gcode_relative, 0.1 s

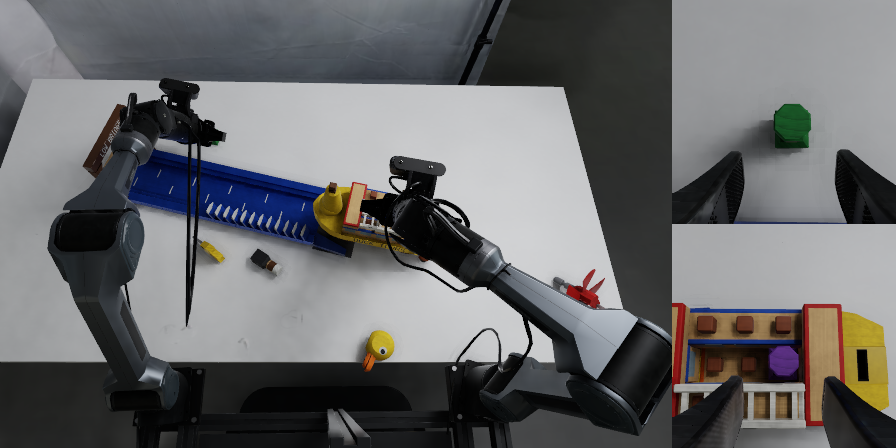R 295 -144 186, 48 -12 -87, -23 -97 1, 42. L 541 284 77, 50 -12 -86, -24 -97 -1, 50. Camera -6 2 851, 38 -2 -92, -1 -100 2

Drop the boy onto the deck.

T1 G91 G1 X0.0 Y0.0 Z0.0 A0.0 B0.0 C0.0 S43.3
T2 G91 G1 X0.0 Y0.0 Z0.0 A0.0 B0.0 C0.0 S49.0
